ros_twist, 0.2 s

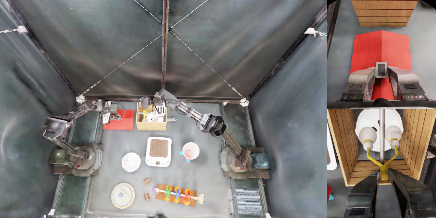R 273 10 161, 1 1 -100, 100 0 1, 10. L 274 297 46, 1 -58 -82, -100 -2 0, 20. Camera -226 7 1233, 43 -1 -90, 2 -100 2

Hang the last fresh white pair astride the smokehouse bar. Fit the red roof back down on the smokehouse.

right_twist: {linear: {x: 0.001, y: 0.008, z: -0.007}, angular: {x: 0.00, y: 0.00, z: 0.01}}
right_gripper: {position: 0.000}
left_twist: {linear: {x: 0.000, y: 0.000, z: 0.000}, angular: {x: 0.00, y: 0.00, z: 0.00}}
left_gripper: {position: 0.006}
